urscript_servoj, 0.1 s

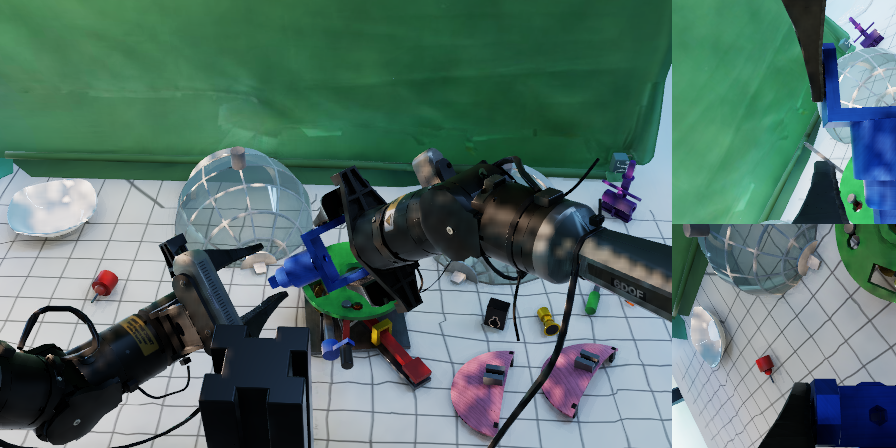R joints 41 88 -69 0 28 88, 337 -10 208, 54 47 -70, -51 -48 -71, 66. L joints -33 78 -21 12 -50 40, 295 68 206, 75 -66 -7, -49 -48 -73, 45. Camera -228 -36 718, 76 5 -64, 6 -100 0
servoj([0.7113, 1.5412, -1.2045, 0.0059, 0.4919, 1.5385]) # right
rq_move(86) # right
servoj([-0.5765, 1.3641, -0.3734, 0.2025, -0.8692, 0.6975]) # left
rq_move(140) # left

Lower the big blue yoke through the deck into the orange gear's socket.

servoj([0.7113, 1.5329, -1.1918, 0.0046, 0.4708, 1.5435]) # right
rq_move(192) # right
servoj([-0.5782, 1.3719, -0.3713, 0.1938, -0.8488, 0.7012]) # left
rq_move(139) # left
